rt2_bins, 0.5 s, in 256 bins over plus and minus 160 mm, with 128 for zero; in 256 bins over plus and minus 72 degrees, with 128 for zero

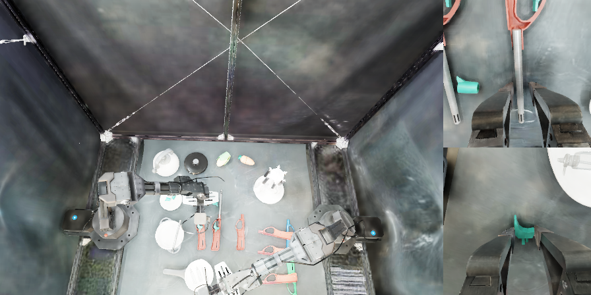R -215 -18 16, 0 0 -100, 90 44 0, 21. L 103 103 14, -1 1 -100, -7 100 1, 17. Camera -206 45 1264, 42 -2 -91, 2 -100 3

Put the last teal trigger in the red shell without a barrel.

0 128 128 128 128 128 128 205 129 154 162 127 127 154 183
